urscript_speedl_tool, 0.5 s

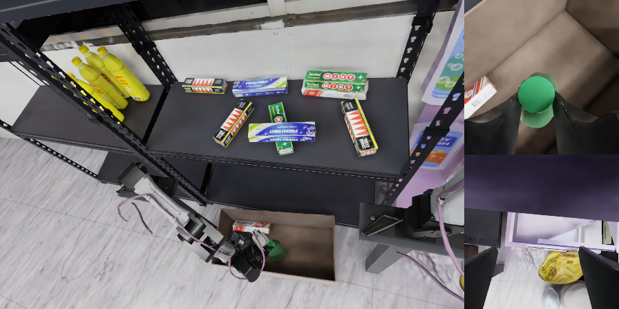R 523 510 208, 21 54 81, 97 -3 -24, 87. L -202 1176 241, 71 49 51, 60 -2 -80, 32. Camera 732, -26 82 51, 95 30 0

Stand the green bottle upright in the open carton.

speedl(in_tool([0.000, 0.000, 0.000, 0.00, 0.00, 0.00]), a=5) # right
rq_move(0) # right
speedl(in_tool([0.011, 0.012, -0.001, 0.00, 0.00, -0.02]), a=5) # left
rq_move(170) # left
